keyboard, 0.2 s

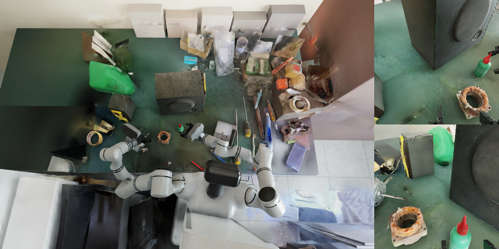R -27 1329 364, -61 64 47, 61 0 79, 64. L -250 1250 304, 33 82 47, 83 -1 -55, 64. Camera 1403, -1 96 28, 100 1 0

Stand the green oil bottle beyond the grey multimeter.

R> a10 f13 w8
